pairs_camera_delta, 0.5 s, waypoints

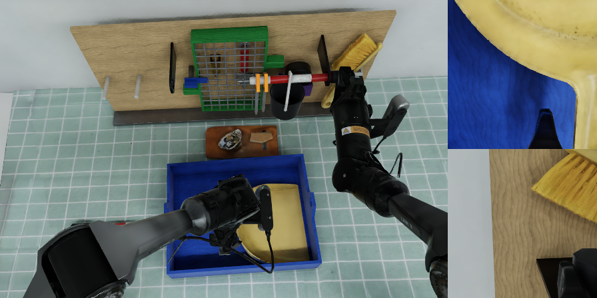R 235 -139 752, 5 -85 53, 4 53 85, 24. L -9 160 819, -15 36 92, 2 93 -36, 56. Camera 858, -4 -45 -89

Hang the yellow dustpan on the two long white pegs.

R: position x=+0 y=+0 z=+0 rotation rx=+0.0 ry=+0.0 rz=+0.2 grip=-24 | L: position x=+2 y=-2 z=-1 rotation rx=+0.2 ry=+0.4 rz=-0.1 grip=-3
